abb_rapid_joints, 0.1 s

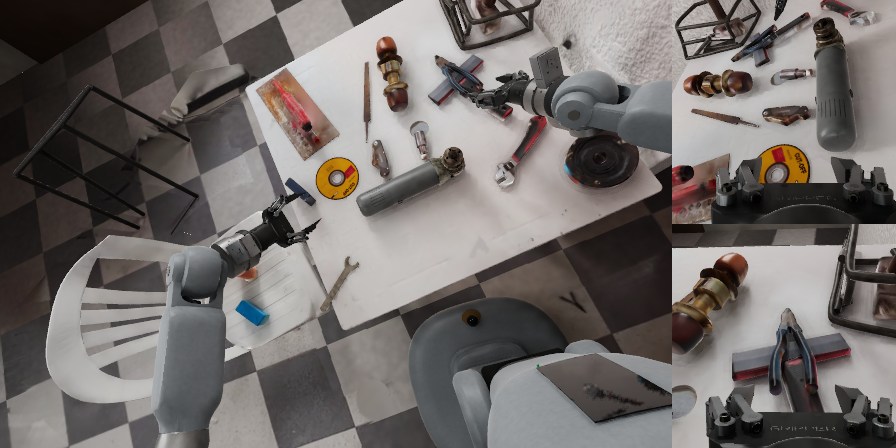R joints -9 47 -52 85 91 -22 28, 664 -157 85, 69 23 -69, 23 -97 -9, 76. L joints 67 -16 -17 -92 -23 -7 52, 487 314 169, 42 -64 -64, -90 -19 -39, 67. Camera 208 137 947, 27 16 -95, -26 -94 -23
T_ROB_R: MoveAbsJ [-9.0,47.3,-52.1,84.9,91.1,-21.6,27.7], vmax, fine, tool0;
T_ROB_R: g_MoveTo 76.1;
T_ROB_L: MoveAbsJ [66.9,-15.7,-17.0,-92.5,-23.2,-7.5,51.9], vmax, fine, tool0;
T_ROB_L: g_MoveTo 67.1;

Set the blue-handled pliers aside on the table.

T_ROB_R: MoveAbsJ [-8.4,50.7,-53.7,78.6,87.4,-20.5,23.5], vmax, fine, tool0;
T_ROB_R: g_MoveTo 76.7;
T_ROB_L: g_MoveTo 65.9;
